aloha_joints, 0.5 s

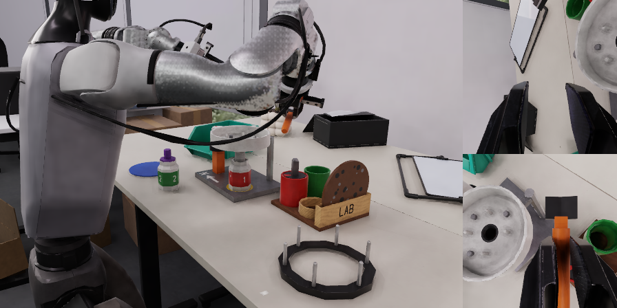R joints -83 -55 36 13 78 77 17, 364 -75 184, 40 56 -72, 70 -70 -16, 12. L joints -80 85 -52 -44 -27 39 -26, 312 70 234, 73 -48 -49, -53 7 -85, 28. Camera -116 -660 327, 49 82 -29, 86 -51 0
[-1.391, 1.489, -0.905, -0.760, -0.468, 0.672, -0.449, 0.34, -1.444, -0.954, 0.623, 0.219, 1.357, 1.342, 0.294, 0.14]

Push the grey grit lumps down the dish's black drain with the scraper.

[-1.361, 1.433, -1.018, -0.747, -0.195, 0.561, -0.398, 0.35, -1.757, -0.701, 0.851, 0.737, 1.265, 1.251, 0.511, 0.00]
